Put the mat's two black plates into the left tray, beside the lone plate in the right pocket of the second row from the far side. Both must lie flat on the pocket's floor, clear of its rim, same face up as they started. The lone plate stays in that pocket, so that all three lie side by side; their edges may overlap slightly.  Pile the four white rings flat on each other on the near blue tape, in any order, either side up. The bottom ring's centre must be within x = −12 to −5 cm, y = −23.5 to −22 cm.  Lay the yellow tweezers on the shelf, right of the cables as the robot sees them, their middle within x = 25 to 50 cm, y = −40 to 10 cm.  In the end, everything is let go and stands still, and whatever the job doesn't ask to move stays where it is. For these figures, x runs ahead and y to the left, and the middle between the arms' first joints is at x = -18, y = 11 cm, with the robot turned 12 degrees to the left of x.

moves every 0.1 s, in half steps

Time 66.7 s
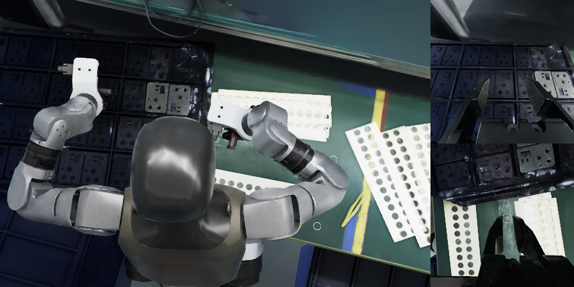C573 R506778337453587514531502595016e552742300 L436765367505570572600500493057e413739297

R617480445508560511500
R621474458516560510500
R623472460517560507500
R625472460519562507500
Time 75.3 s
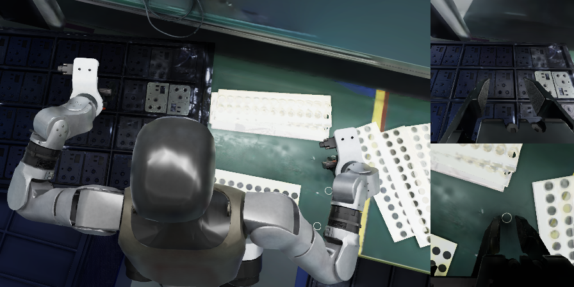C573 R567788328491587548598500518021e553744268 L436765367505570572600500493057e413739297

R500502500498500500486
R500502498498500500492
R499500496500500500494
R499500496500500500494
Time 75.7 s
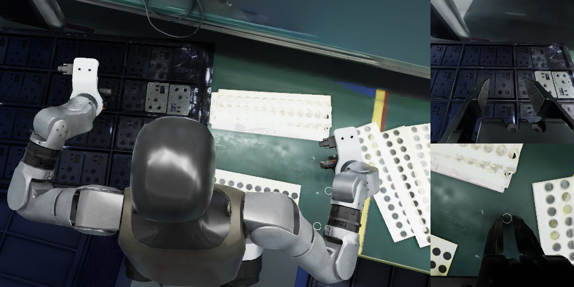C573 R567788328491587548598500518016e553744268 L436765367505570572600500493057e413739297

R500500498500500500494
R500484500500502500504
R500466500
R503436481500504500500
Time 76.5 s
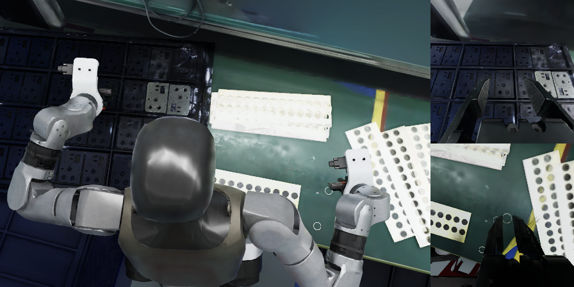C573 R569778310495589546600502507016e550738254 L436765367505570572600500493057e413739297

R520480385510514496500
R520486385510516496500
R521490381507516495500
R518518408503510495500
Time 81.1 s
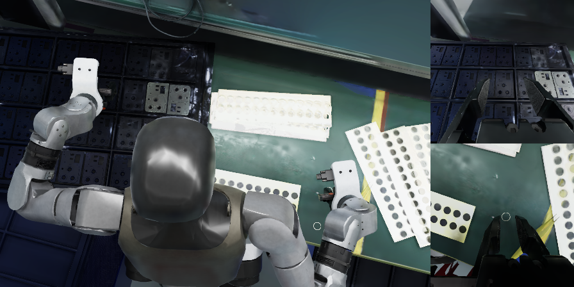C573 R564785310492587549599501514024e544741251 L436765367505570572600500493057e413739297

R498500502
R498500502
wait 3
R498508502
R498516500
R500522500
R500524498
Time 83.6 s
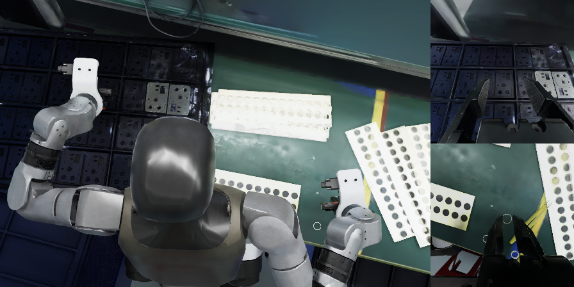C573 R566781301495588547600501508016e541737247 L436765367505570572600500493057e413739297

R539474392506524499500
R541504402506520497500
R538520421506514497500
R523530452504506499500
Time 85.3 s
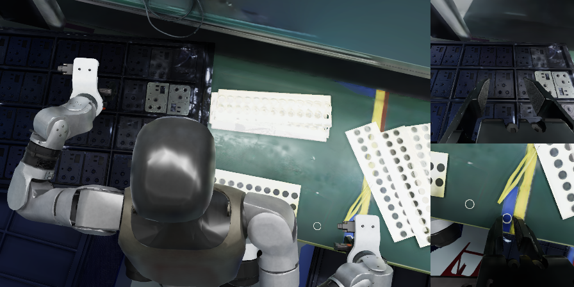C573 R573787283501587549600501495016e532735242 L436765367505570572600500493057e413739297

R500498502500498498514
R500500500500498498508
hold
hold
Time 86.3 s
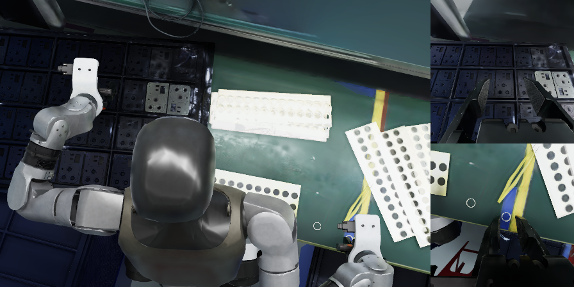C573 R572784283502588548600500496024e531734241 L436765367505570572600500493057e413739297

R429462536
R414484542
R416506542
R444522527
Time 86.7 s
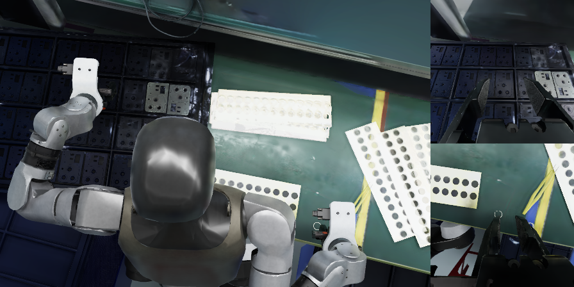C573 R559782289502587550600500496024e524733239 L436765367505570572600500493057e413739297

R466526516
R485518506
R491508506
R496504503
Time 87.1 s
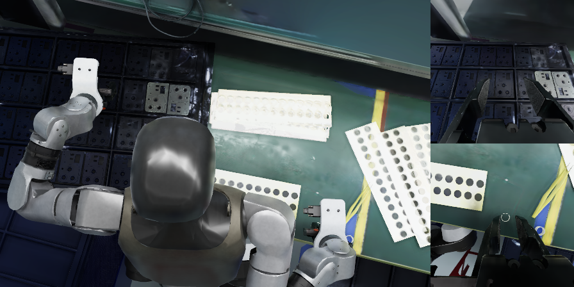C573 R556784290502587549600500496024e522734240 L436765367505570572600500493057e413739297

R496504503
R496502503
R496502503
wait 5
R500510498
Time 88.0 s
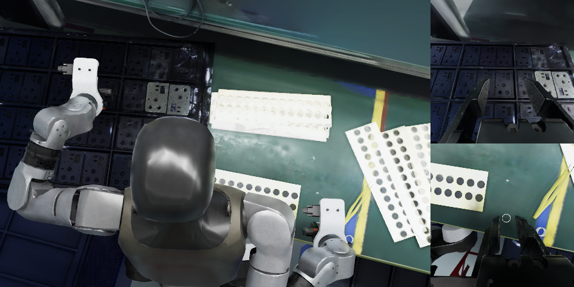C573 R556784290501587549600500496024e522735240 L436765367505570572600500493057e413739297

R500518498
R500522498
R500522498
R500514498
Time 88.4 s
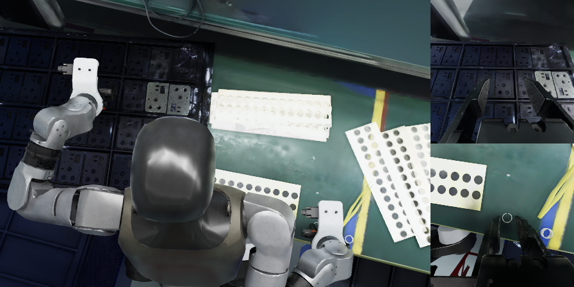C573 R556788290501587549600501496024e521735240 L436765367505570572600500493057e413739297

R500506500
hold
hold
hold
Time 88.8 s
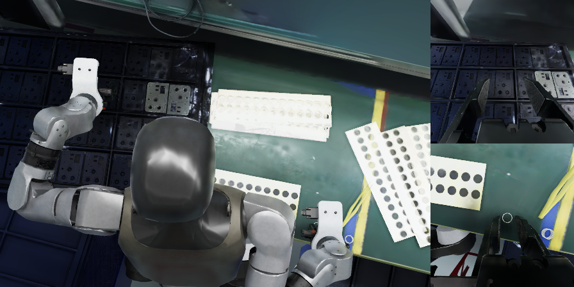C573 R556788290501587549600501497024e521736240 L436765367505570572600500493057e413739297

R500502500500500500486
R500502500500500500486
R502502500500502500492
R502502498500502500494
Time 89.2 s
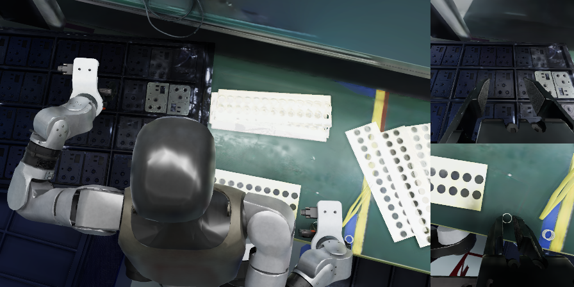C573 R555788290501587550600501497016e521736241 L436765367505570572600500493057e413739297

R504502497500502500494
R502502498500502500494
R502484498500502500504
R502466498
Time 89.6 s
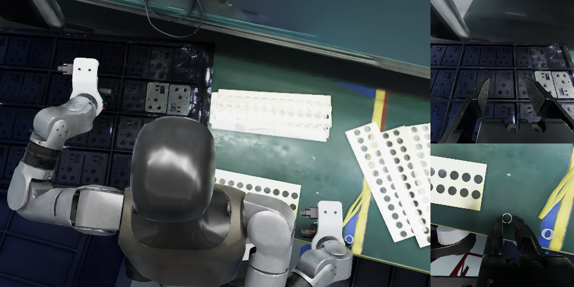C573 R556787290502587549600500496016e522735240 L436765367505570572600500493057e413739297

R534452484
R565446473
R585472464
R587496462
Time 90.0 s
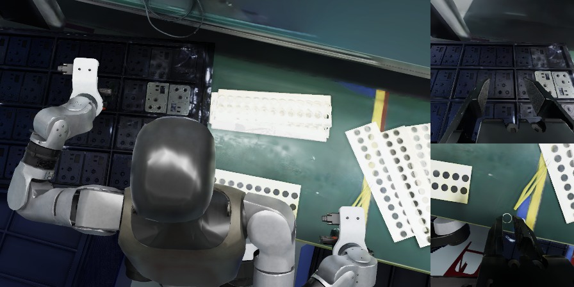C573 R567782285502587549600500497016e528733239 L436765367505570572600500493057e413739297

R560514472
R538520482
R515510492
R507502495
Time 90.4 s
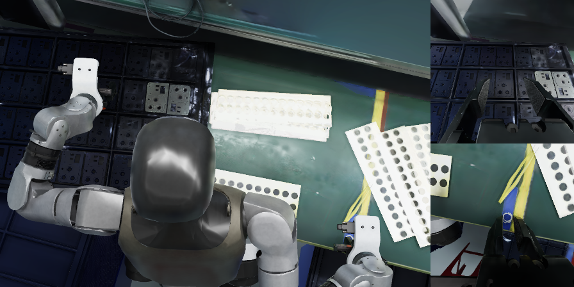C573 R572785282502587550600501495016e531734241 L436765367505570572600500493057e413739297

R504496497
R504496497
R504496497
R504496499
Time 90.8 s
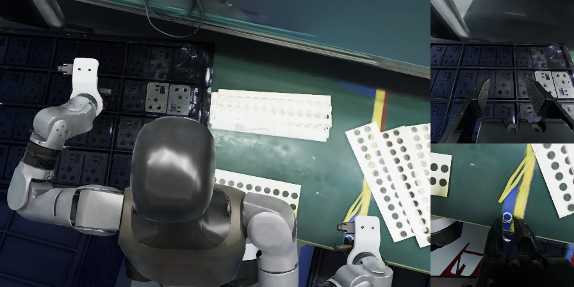C573 R573785282502587550600501496016e531734241 L436765367505570572600500493057e413739297

R504496499
R504496497
R502496498
hold
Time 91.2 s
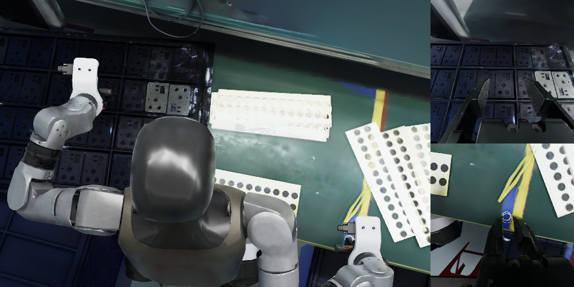C573 R573785282502587550600500496016e532734241 L436765367505570572600500493057e413739297

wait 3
R501506504
R501514508
R501512508
R498510502
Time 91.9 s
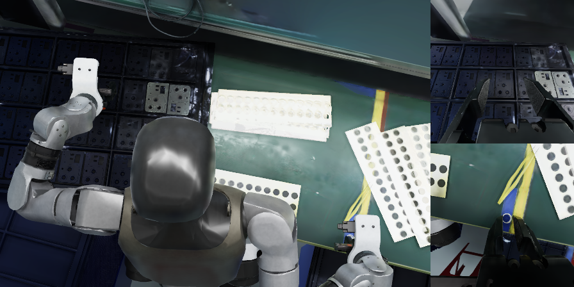C573 R573786283502586550600500496016e532735241 L436765367505570572600500493057e413739297

R498504500
R498504500
R498504502
R498504500
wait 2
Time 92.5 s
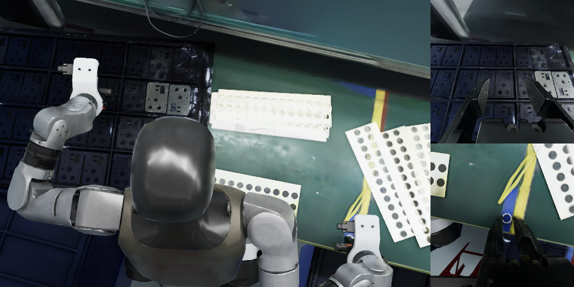C573 R573786283501587550600501496016e532735241 L436765367505570572600500493057e413739297

hold
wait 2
R500500500500500500514
R500500500500500500512
R500500502500500500507
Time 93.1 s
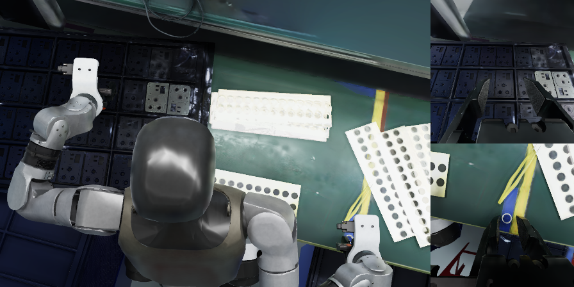C573 R573786283501587550600501496027e532735241 L436765367505570572600500493057e413739297

hold
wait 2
R500480500
R500462502
R507454521506522497500
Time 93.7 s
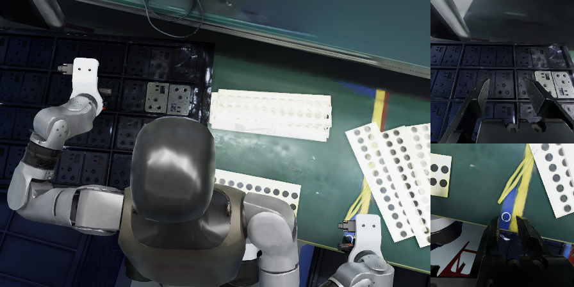C573 R573783283503587549600500494027e532735241 L436765367505570572600500493057e413739297

R509456545514542496500
R512472559517566495500
R512486563519576495500
R511498553516570497500
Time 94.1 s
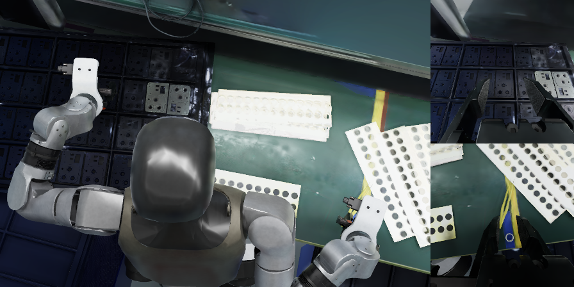C573 R575779295525580554591500458027e529743247 L436765367505570572600500493057e413739297

R508504539510556496500
R506512525502532498500
R505518519498514498500
R504514512
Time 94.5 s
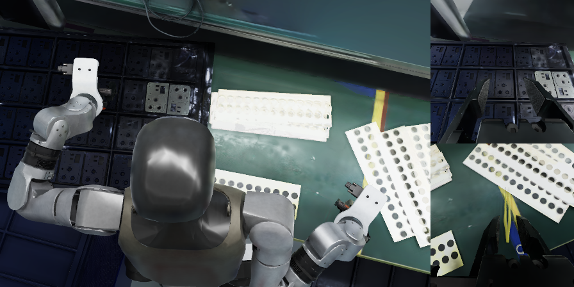C573 R576781300536578550580501441027e527750255 L436765367505570572600500493057e413739297

R499510508
R499502504
R497500507
R497500507
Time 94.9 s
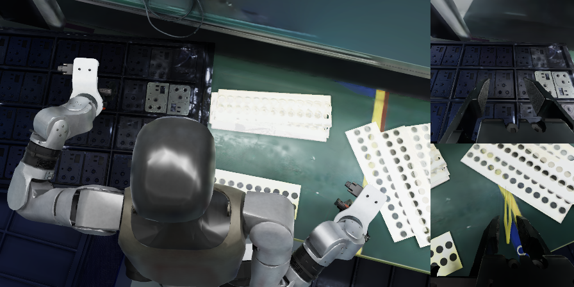C573 R576782300536579549580501440027e527751255 L436765367505570572600500493057e413739297

R497500507
R499498506
R499498504
hold
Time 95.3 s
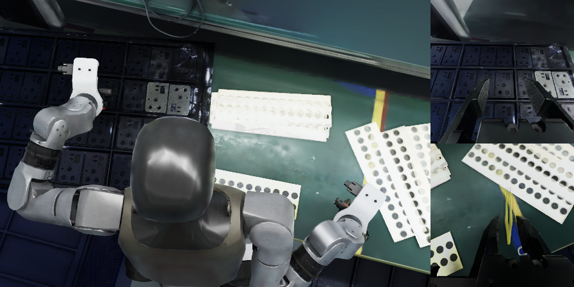C573 R576782300536579550581500441027e527751255 L436765367505570572600500493057e413739297

hold
hold
hold
R504510499
R508518497
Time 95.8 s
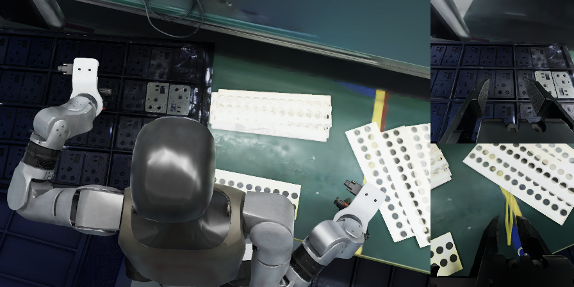C573 R576782301536578550581500441027e527751255 L436765367505570572600500493057e413739297

R507528495
R505530493
R501528496
R501524496
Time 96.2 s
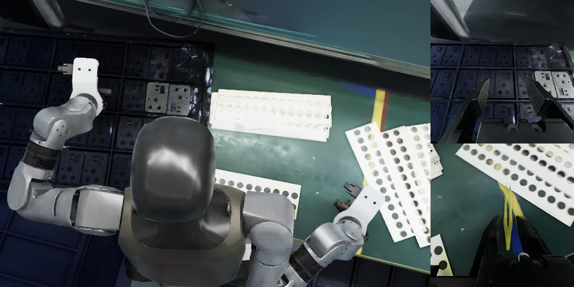C573 R577787300536578551581500441027e525751256 L436765367505570572600500493057e413739297

R499516496
R500508498
R500504498
R499502496
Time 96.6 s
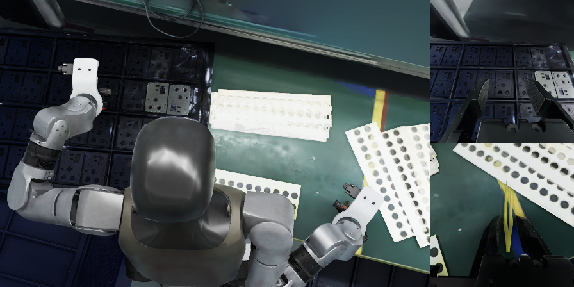C573 R577788300536578550581500441027e525751256 L436765367505570572600500493057e413739297

hold
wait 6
R500500500502502500479
R500500500502500500479
R502500502500500500491
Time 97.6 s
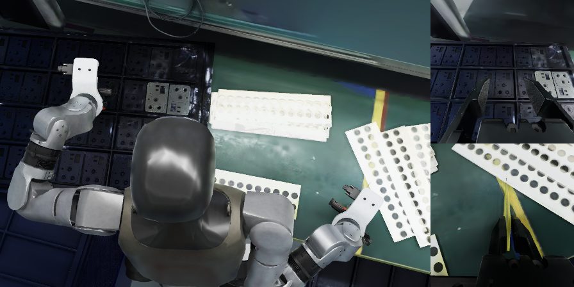C573 R577788300536578550581501441008e524751256 L436765367505570572600500493057e413739297

hold
hold
hold
R499482504
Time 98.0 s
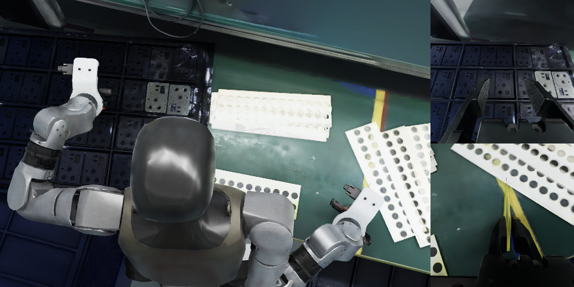C573 R577788300536579550581500441008e525751256 L436765367505570572600500493057e413739297

R499464506
R492448524506488501500
R484442541511476502500
R477452556519452507500
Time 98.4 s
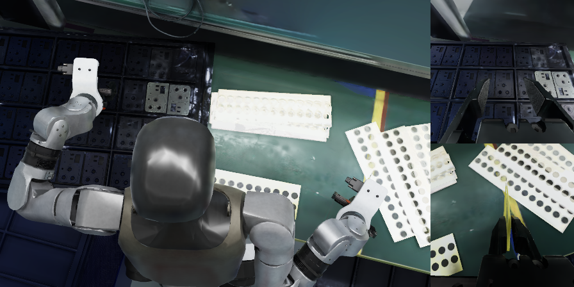C573 R576780304531577556586502449008e531750255 L436765367505570572600500493057e413739297

R471464561524436508500
R468472568528426510500
R464472577528422512500
R464468579530422511500
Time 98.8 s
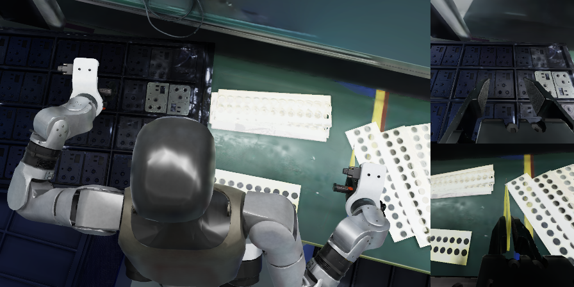C573 R572774317498567574599511492008e541746255 L436765367505570572600500493057e413739297

R464468577528424512500
R463464571528424512500
R464460565528424512500
R463448561530430511500
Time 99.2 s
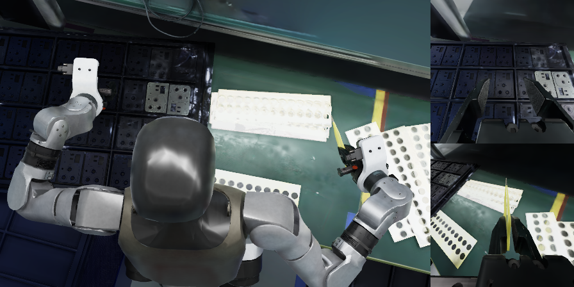C573 R565767331458553574590514541008e552743264 L436765367505570572600500493057e413739297

R461436557531436513500
R458410551533456515500e542470546
R457388547533472519500e533466529
R451370546534480523500
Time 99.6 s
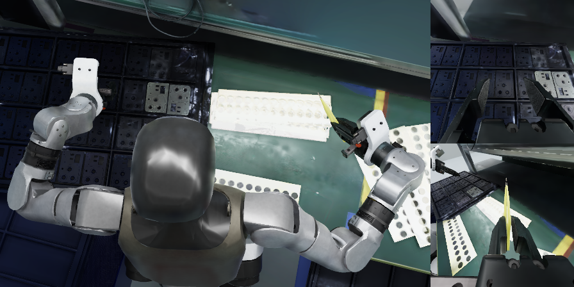C573 R558751341436535568576511565008e560739274 L436765367505570572600500493057e413739297

R449360547536484523500
R453362550536484523500
R457366558540482522500
R468398578508498499500e529444566
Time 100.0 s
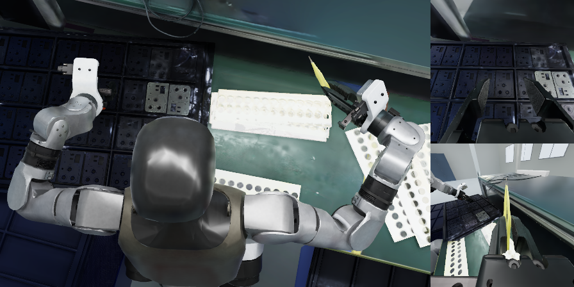C573 R550728352427514567568504573008e562735284 L436765367505570572600500493057e413739297

R478434593472516476500e535404569
R486470603452528463500
R493496610446532466500
R504520603446532466500
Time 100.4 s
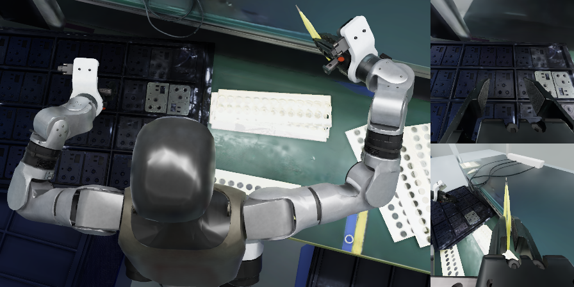C573 R545718371440542569576503565008e564717301 L436765367505570572600500493057e413739297

R515536595444534465500
R524546575443536463500
R526542561445534460500
R531550544463526472500
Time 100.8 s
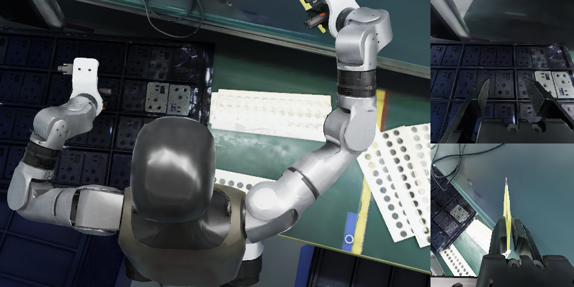C573 R544723385463571559586502552008e554704318 L436765367505570572600500493057e413739297

R530556534483518484500
R523542519497508494500
R504518514
R499502508506500501500
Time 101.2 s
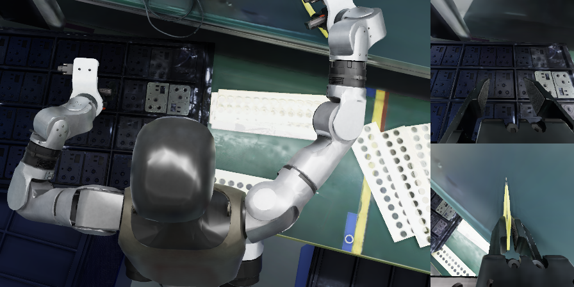C573 R549733387470577556589501546008e550705322 L436765367505570572600500493057e413739297

R493498507506498501500
R495496507
R495496505
R494496503
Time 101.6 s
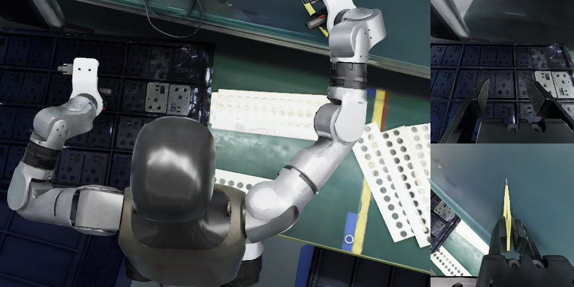C573 R549733388470576557588500547008e551706321 L436765367505570572600500493057e413739297

R494496503
R494496503
R494496503
R494496501
R496498501
R496498501
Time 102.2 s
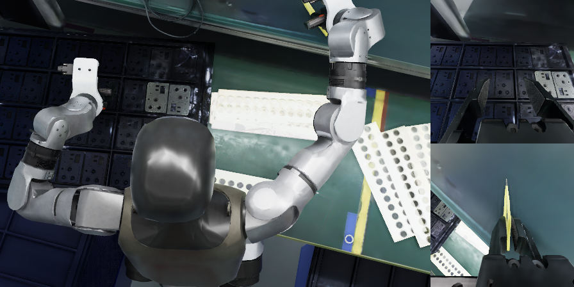C573 R548733388470576558589500546008e551706322 L436765367505570572600500493057e413739297

R496496501
R498498500
hold
hold
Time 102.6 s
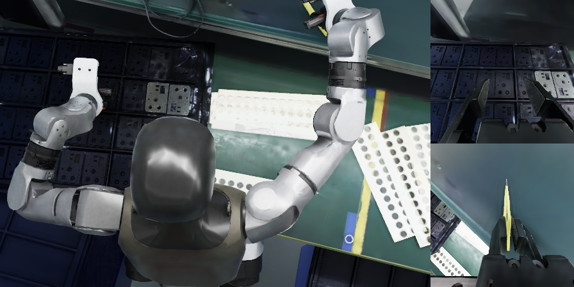C573 R548733388470576558589500546008e551706322 L436765367505570572600500493057e413739297

R500498500502500500527
R500498500502500500527
R500498500500500502516
hold
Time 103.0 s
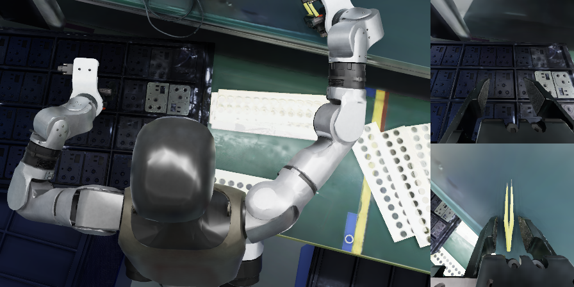C573 R548733388469576558588501547033e551706322 L436765367505570572600500493057e413739297

R504498501
R502498502
hold
R502488498
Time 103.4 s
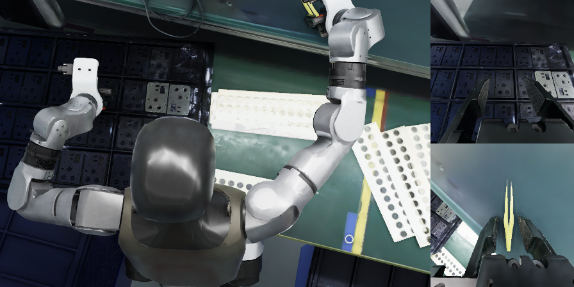C573 R548733388469576557588501547033e551706322 L436765367505570572600500493057e413739297

R503478493
R508460487
R515450479
R522450460
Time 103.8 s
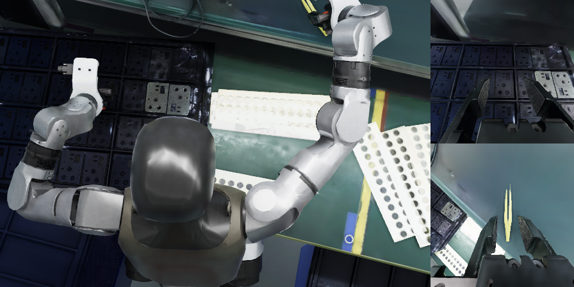C573 R549726385469575558589501547033e552703320 L436765367505570572600500493057e413739297

R527456441
R518468448
R502480463
R495490483
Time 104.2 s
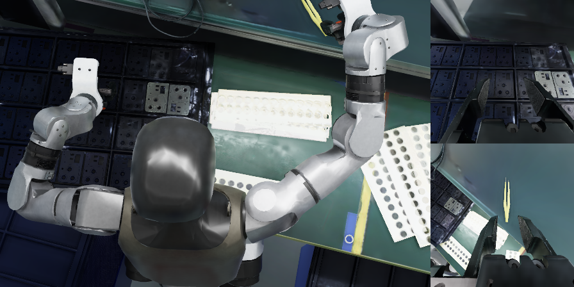C573 R553720377470576558589500546033e557701314 L436765367505570572600500493057e413739297

R499494492
hold
hold
hold
hold
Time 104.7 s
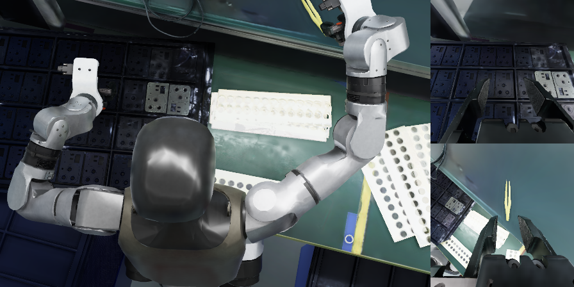C573 R553720377470576558589500546033e557700314 L436765367505570572600500493057e413739297

hold
hold
hold
hold
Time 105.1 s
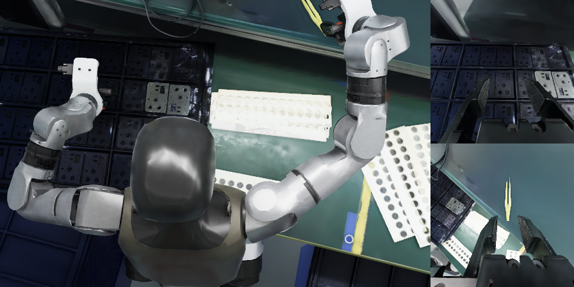C573 R553720377469575558589500546033e557700314 L436765367505570572600500493057e413739297

hold
hold
hold
hold
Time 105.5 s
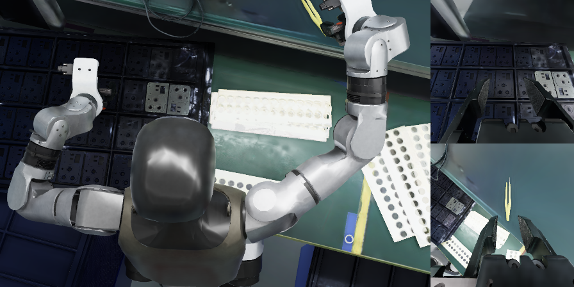C573 R553720377469575558589500546033e557700314 L436765367505570572600500493057e413739297

hold
hold
hold
hold
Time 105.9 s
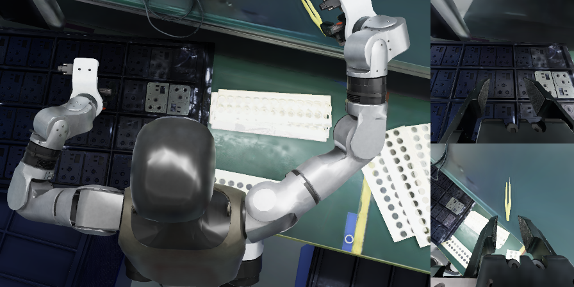C573 R553720377469575558589500546033e557700314 L436765367505570572600500493057e413739297

done
